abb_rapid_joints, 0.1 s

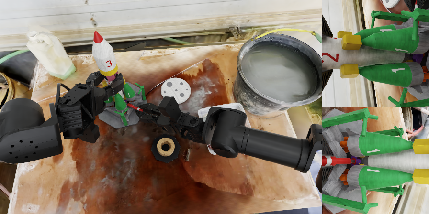R joints -51 -44 84 -102 -59 11 -6, 494 47 39, 49 72 -49, 83 -56 0, 14. L joints -84 61 -90 -124 -78 -17 -50, 549 123 198, 82 -29 -49, 33 94 0, 46. Camera 155 -5 761, 44 -3 -90, -7 -100 0
T_ROB_R: MoveAbsJ [-51.3,-44.1,83.6,-102.3,-58.5,10.8,-6.1], vmax, fine, tool0;
T_ROB_R: g_MoveTo 13.8;
T_ROB_L: MoveAbsJ [-83.8,60.5,-90.3,-124.0,-77.5,-17.3,-49.7], vmax, fine, tool0;
T_ROB_L: g_MoveTo 45.7;

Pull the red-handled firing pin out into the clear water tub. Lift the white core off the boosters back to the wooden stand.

T_ROB_R: MoveAbsJ [-51.3,-44.4,83.7,-102.6,-58.5,10.7,-6.0], vmax, fine, tool0;
T_ROB_R: g_MoveTo 0.0;
T_ROB_L: g_MoveTo 0.0;
